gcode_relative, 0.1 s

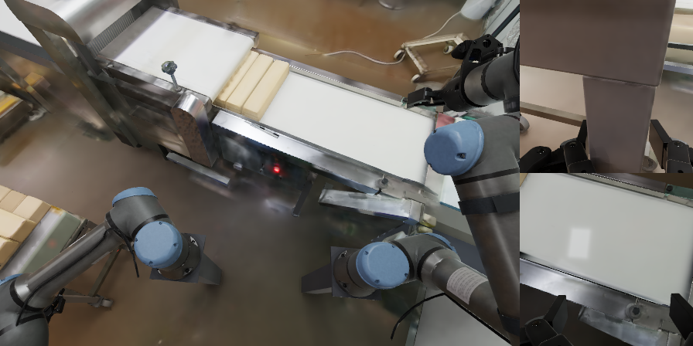R 368 -371 427, 49 0 -87, -1 -100 -1, 88. L -149 938 -365, 95 9 -31, 9 -100 0, 53. Camera -119 29 920, 46 2 -89, 9 -100 2

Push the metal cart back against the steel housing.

T1 G91 G1 X0.0 Y0.0 Z0.0 A0.0 B0.0 C0.0 S87.6
T2 G91 G1 X2.2 Y-2.9 Z-0.4 A-0.1 B0.1 C-0.5 S52.6
